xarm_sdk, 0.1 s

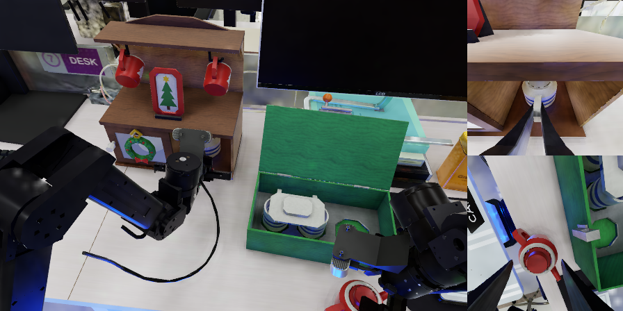R 202 -195 83, 9 27 -96, 94 -33 0, 70. L 497 135 55, 96 -3 -27, -4 -100 -1, 11. Camera -17 -6 607, 68 8 -72, 12 -99 0
right.set_servo_cartesian([202.2, -194.9, 83.3, -179.9, -16.4, 70.8])
right.set_gripper_position(676)
left.set_servo_cartesian([496.8, 135.5, 54.9, -177.9, -74.2, -4.2])
left.set_gripper_position(106)

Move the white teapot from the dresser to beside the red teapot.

right.set_servo_cartesian([202.4, -195.9, 94.2, -179.5, -16.2, 63.5])
right.set_gripper_position(396)
left.set_servo_cartesian([472.1, 134.4, 63.7, -180.9, -75.7, -1.0])
left.set_gripper_position(5)
